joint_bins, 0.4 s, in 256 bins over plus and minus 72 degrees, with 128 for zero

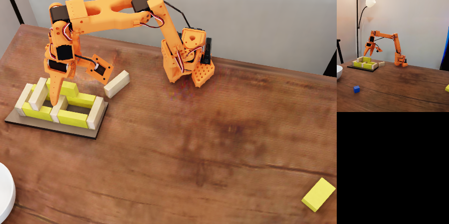R joints 60 18 -22 89 61, 126 -209 93, 4 -9 -100, -100 5 -4, 66. Camera 529 74 700, -52 -11 -84, -21 98 0

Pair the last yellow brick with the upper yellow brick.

89 88 190 88 78 149
